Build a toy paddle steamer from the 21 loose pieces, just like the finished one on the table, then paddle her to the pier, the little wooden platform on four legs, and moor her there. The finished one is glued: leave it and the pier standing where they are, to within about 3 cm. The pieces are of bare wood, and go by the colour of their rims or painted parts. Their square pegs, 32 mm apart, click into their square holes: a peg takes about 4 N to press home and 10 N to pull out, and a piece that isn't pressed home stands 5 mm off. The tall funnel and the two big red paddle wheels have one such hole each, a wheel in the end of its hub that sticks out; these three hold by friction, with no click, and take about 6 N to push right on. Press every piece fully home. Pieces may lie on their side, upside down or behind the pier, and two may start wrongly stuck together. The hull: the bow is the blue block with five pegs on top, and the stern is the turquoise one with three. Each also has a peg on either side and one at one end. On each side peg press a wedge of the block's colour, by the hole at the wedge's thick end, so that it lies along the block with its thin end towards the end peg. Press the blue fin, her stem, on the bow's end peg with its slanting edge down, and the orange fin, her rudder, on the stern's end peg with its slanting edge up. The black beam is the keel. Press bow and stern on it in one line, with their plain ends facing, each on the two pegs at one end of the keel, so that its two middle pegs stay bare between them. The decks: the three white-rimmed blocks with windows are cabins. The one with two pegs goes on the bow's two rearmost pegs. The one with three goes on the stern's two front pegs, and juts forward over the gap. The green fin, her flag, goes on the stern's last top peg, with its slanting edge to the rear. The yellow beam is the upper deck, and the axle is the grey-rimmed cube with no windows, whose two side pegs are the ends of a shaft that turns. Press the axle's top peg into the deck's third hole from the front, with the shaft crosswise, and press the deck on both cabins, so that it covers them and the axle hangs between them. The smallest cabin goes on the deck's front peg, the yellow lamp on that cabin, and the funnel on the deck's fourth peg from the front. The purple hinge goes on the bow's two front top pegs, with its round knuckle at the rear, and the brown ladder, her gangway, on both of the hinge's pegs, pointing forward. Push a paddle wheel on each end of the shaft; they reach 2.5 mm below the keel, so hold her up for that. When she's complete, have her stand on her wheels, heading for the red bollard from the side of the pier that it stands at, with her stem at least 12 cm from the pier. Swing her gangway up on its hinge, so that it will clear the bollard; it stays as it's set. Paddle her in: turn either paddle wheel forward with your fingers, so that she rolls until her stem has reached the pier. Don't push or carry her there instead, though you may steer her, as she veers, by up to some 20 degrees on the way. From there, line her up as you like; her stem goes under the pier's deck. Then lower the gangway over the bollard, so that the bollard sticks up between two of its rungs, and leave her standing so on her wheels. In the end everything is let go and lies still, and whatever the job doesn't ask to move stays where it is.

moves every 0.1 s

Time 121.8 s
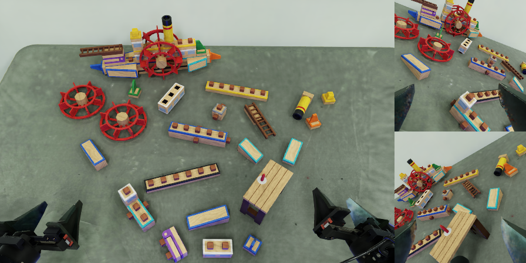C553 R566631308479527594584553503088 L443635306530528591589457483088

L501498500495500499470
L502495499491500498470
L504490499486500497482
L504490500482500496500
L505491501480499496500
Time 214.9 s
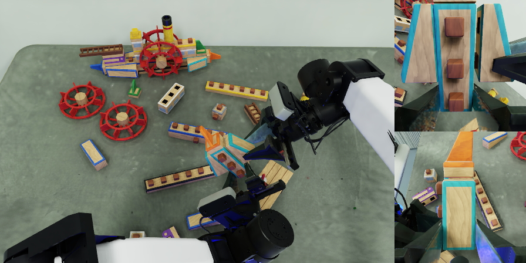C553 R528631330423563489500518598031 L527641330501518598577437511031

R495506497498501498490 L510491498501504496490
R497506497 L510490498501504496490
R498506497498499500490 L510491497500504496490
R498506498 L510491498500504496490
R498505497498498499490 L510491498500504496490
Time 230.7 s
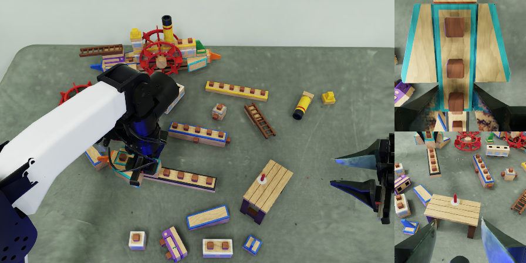C553 R568628318422550536541500591045 L480650332501600500525500597031

L492486493501524500490
L493487493502524499490
L493488493502524499490
L493490493501524500490
L492492493501524500490
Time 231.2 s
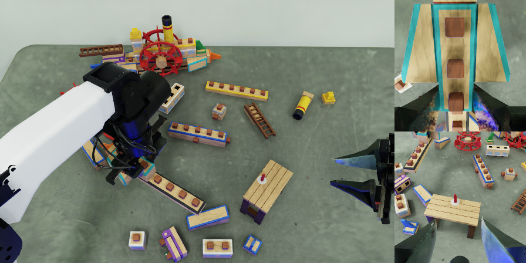C553 R568628318422550536541500591045 L477646328501600500557500582031

L492494493501524500490
L493494494502524500490
L493496494502524499490
L493497495502524499490
L494498496502524499490
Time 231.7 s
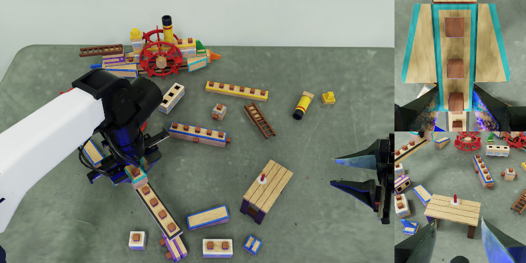C553 R568628318422550536541500591045 L473647324501600498583501556031

L494500496503524499490
L494502496503524499490
L494503496503524499490
L494505496502524499490
L494506496502524499490
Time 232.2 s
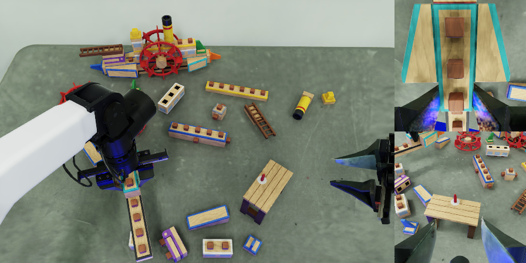C553 R568628318422550536541500591045 L470650320500600497596501527031

L494507496503524499490
L495507495503524498490
L495508496503524498490
L494509496503524498490
L495511496503523498490
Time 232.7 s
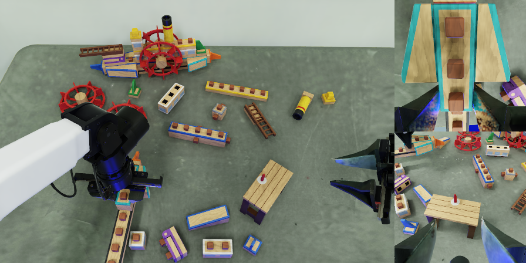C553 R568628318422550536541500591045 L466657315500600495599500488031

L495511496503522498490
L497510498503518498490
L498509500503514498490
L500504503503508498490
L501503504503505498490
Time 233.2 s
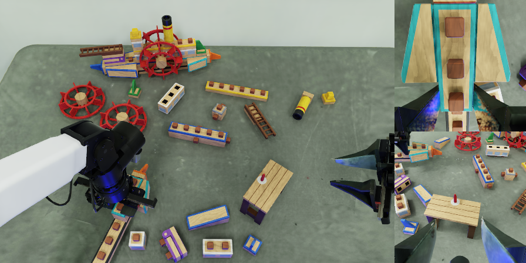C553 R568628318422550536541500591045 L464664312500600495594499467031

L502503505503503498490
L502502504503502499490
L502502504503501499490
L502504504
L502503504
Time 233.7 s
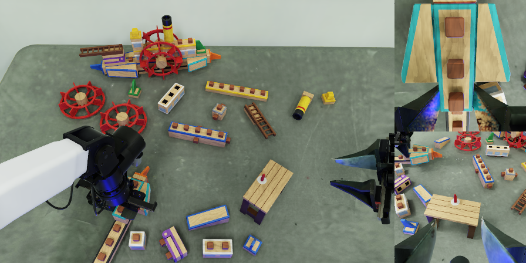C553 R568628318422550536541500591045 L464666312500600496594499466031

L502503505
L502503504
L502501504
L502499504
L502498504
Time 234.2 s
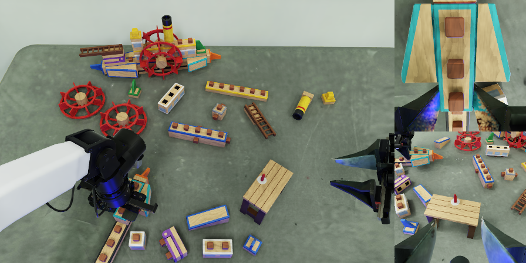C553 R568628318422550536541500591045 L464668312500600496594499466031

L502497504
L502497504
L502497504
L502497504
L501497503
L501498502
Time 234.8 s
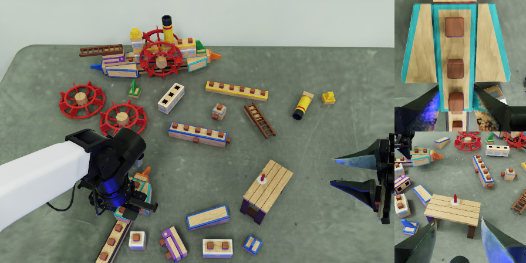C553 R568628318422550536541500591045 L464668313500600497594499465031

hold
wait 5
L500503500
L500506500
L499506500
L499507498
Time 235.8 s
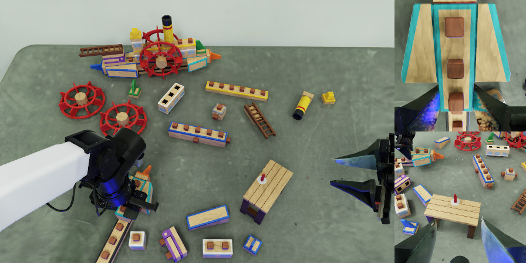C553 R568628318422550536541500591045 L465669314501600499594498465031

L499509498
L499508498
L499506498
L499504498
L499504498
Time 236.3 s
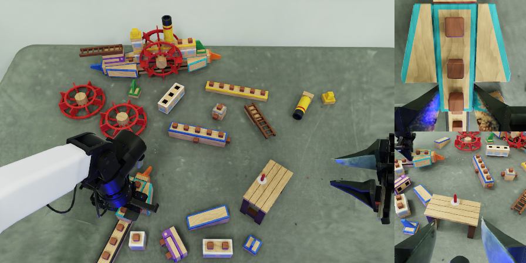C553 R568628318422550536541500591045 L465670314502600499594498465031

L499503498
L499503498
L499502498
L499502499
hold
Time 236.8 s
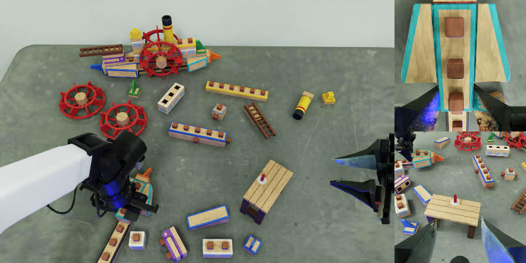C553 R568628318422550536541500591045 L465671313501600498594498465031

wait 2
L500500499500500501516
L500500499500500501516
L499500500500500501513
L500500500
hold
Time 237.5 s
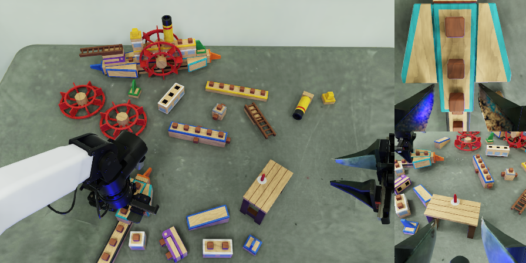C553 R568628318422550536541500591045 L465671313500600498594499465045

hold
hold
R499499508498498498512 L500487501
R498499517496496497511 L501474501
R496500526494495494506 L502469503502500495500
R493502530492494492500 L503470503504501490500
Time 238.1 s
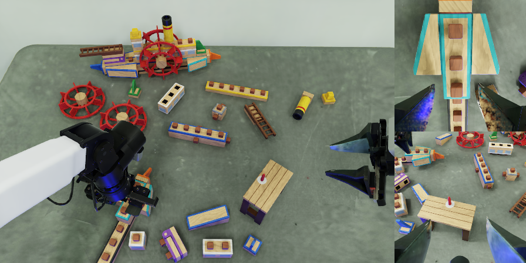C553 R567627325422555529536502593056 L465662315503600501594497465045

R490503533492494491500 L505479504506504485500
R489505532493495491500 L508487507508506482500
R487507531494497492500 L509492509511507481500
R486508531494497492500 L510492511513507481500
R484509531495497491500 L509491511515508481500
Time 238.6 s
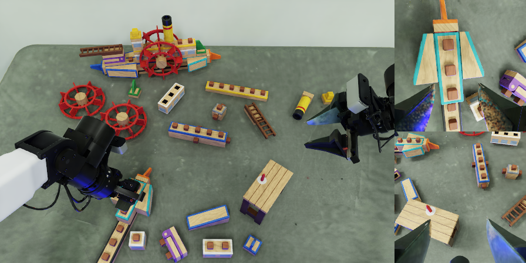C553 R561629339427566517528506596056 L467657317526596512589480459045

R482510529496498491500 L508490511515508482500
R480510527497498492500 L508489510517509483500
R479511528497499492500 L507488510518509484500
R478512526498499493500 L506486509519510486500
R476512525498499493500 L505485508520510487500
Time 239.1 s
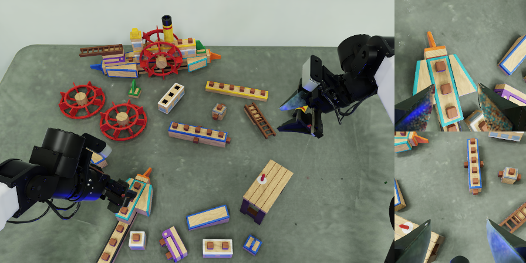C553 R549634354435575510524508597056 L468654321552580530577471443045

R475512524499499493500 L504484506521510488500
R474514522499500493500 L503483504521510488500
R473515520500500493500 L503482502522510490500
R473515519500500493500 L502482501523510491500
R472515518501500494500 L501482499523509492500
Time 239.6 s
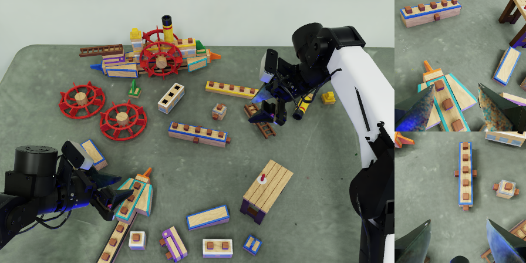C553 R535639363442581508522506597056 L468649321568560543565479427045

R471515516501501495500 L501482497522509493500
R471515515501501495500 L500483496520509495500
R472515514502501495500 L500485496519508496500
R475515511502501496500 L501487495516507497500
R478513511502502496500 L501489496514506497500
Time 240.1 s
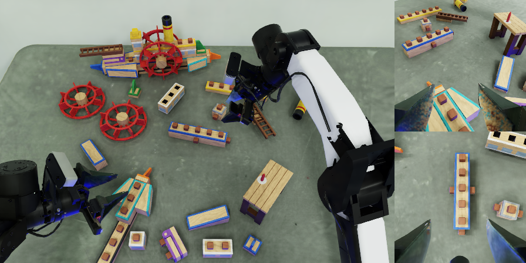C553 R521645367448585509522503597056 L467644319575543549557495418045

R481512510502502497500 L501492497509504498500
R483512508502501497500 L502494498506503499500
R485511507502501498500 L502495499504502499500
R486510507 L501496499503502499500
R492507506 L501496499
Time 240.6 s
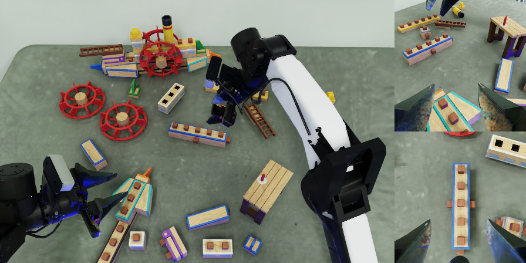C553 R513648369450586510523502597056 L467643319577540550555498417045

R494507506 L502496499
R494508506502501498500 L501497499
R494508505
R494508505
R497510506
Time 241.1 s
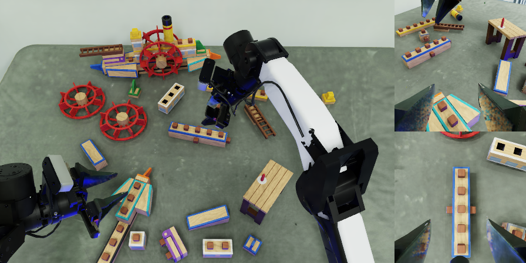C553 R510650369451586511523501597056 L468642319578538550554499416045

R498510506
R497509505
R496511504
R498510504
R499507504
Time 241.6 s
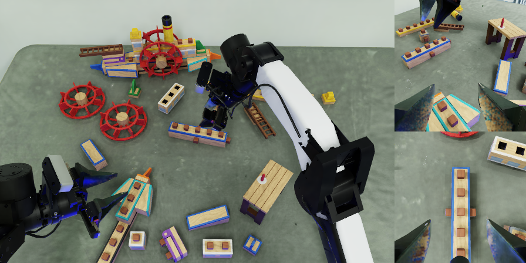C553 R509653370451586511523500597056 L468642319578538550554499416045

R500504504
R500504504
R501505504
R501504504
R500503503
R500502502
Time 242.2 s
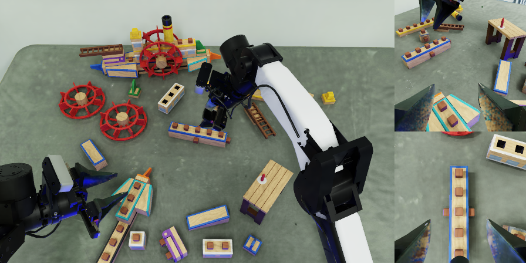C553 R509654370452587512523500597056 L468642319578538550554499416045

hold
hold
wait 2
R495509501
R490519502
R487526501
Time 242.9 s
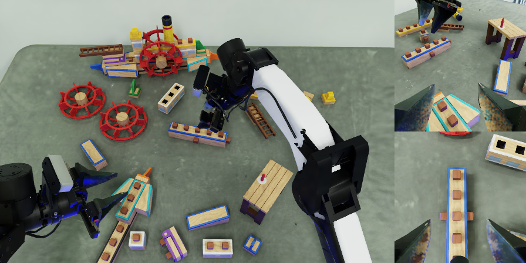C553 R507658371451587512523499597056 L468642319578538550554499416045

R486527501
R487522503
R488520503
R490518502
R492516502
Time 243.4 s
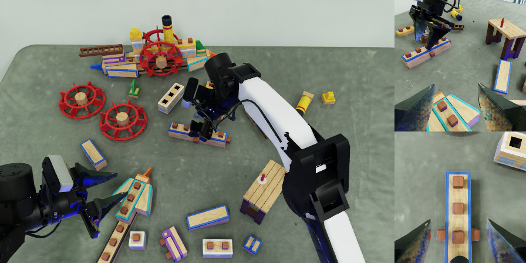C553 R502668373451587512523499597056 L468642319578538550554499416045

R495510501
R496508501
R495507501
R495507501
R495507500
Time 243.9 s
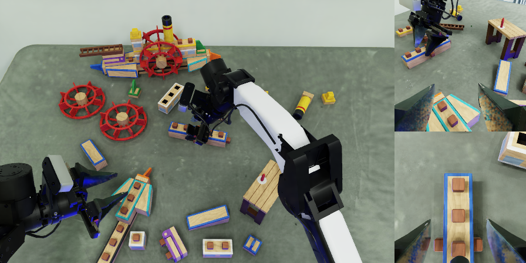C553 R500671373452587512523500597056 L468642319578538550554499416045

R496506500
R496505501
R496506500
R496507500
R497504500
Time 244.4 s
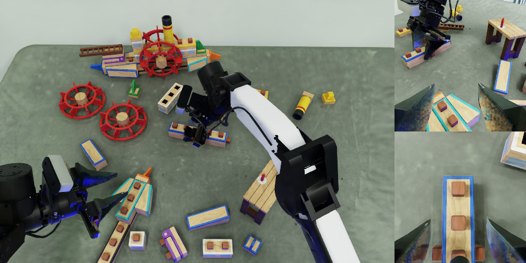C553 R498674373452587512523500597056 L468642319578538550554499416045

R498503500
hold
hold
hold
hold
R500500499499500500460
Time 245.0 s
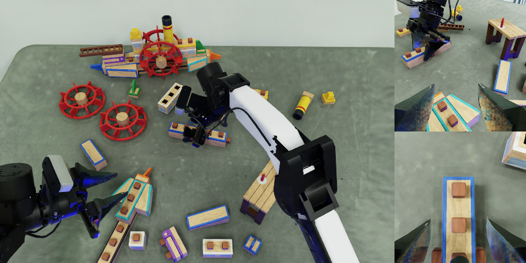C553 R498674373452587512523499597050 L468642319578538550554499416045

R500500500499500500460
R501500499499500500460
R501501499499500500469
R501501499499500500469
R501501499499500500469
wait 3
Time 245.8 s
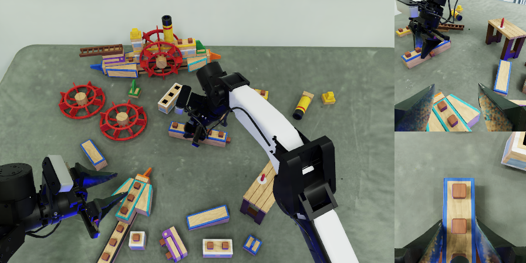C553 R498674374452587512523500597031 L468642319578538550554499416045

hold
R502487497
R504474494
R505464487501496500490
R504456483503492500490
